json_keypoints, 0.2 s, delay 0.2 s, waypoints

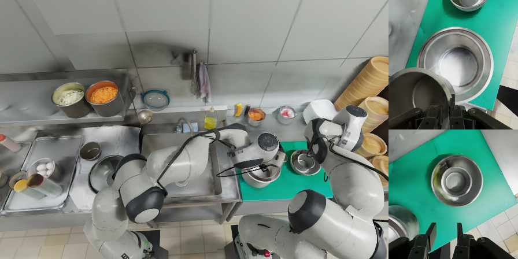R 340 -645 609, 1 -8 -100, -50 -86 6, 33. L 318 -346 600, 21 -20 -96, -95 -28 -15, 10. Camera -100 -7 1540, 56 -3 -83, -6 -100 -1
{"right": {"points": [339.4, -635.8, 728.6, 353.7, -622.0, 607.2, 326.8, -668.0, 610.6]}, "left": {"points": [293.0, -321.7, 714.9, 304.3, -350.1, 597.9, 332.3, -341.9, 602.3]}}

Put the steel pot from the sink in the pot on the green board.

{"right": {"points": [342.2, -738.7, 753.3, 352.4, -718.8, 631.7, 322.6, -770.4, 635.4]}, "left": {"points": [279.2, -416.4, 702.1, 293.5, -443.9, 585.7, 312.6, -438.7, 588.5]}}
